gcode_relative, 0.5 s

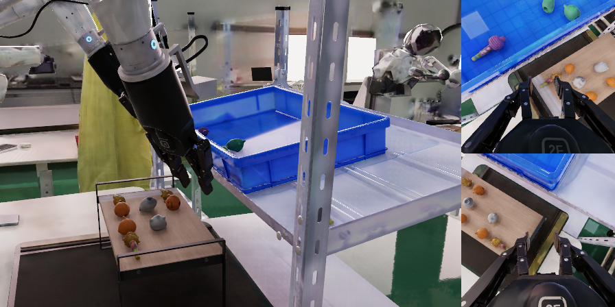R 548 -144 344, 37 30 -88, 56 -82 -4, 41. L 561 265 349, 52 -33 -79, -50 -86 3, 40. Camera 349 -890 620, 32 91 -27, 94 -33 0

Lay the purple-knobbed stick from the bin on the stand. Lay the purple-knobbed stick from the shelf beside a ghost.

T1 G91 G1 X83.1 Y-75.4 Z50.8 A5.9 B-1.8 C-23.3 S42.0
T2 G91 G1 X55.2 Y41.0 Z47.4 A-4.3 B4.6 C23.0 S39.7
